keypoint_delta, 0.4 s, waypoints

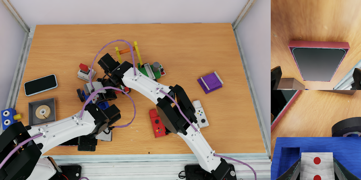R -169 808 306, -66 69 -31, -42 0 91, 36. L -204 822 150, -39 92 0, 1 1 -100, 92. Camera 863, 1 92 40, 100 -1 0

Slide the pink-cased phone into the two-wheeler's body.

R500500500496500509505500490 L500520500500500495500500505
